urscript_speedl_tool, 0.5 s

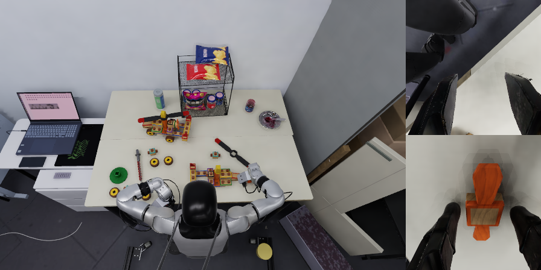R 309 1148 429, 26 97 5, -21 0 98, 45. L -155 1132 295, 0 100 0, -72 0 70, 44. Camera 1169, 1 85 53, 100 -2 0

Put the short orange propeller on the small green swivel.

speedl(in_tool([0.000, 0.001, 0.001, -0.01, -0.01, 0.01]), a=5) # right
rq_move(252) # right
speedl(in_tool([0.000, 0.000, 0.000, 0.00, 0.00, 0.00]), a=5) # left
rq_move(116) # left
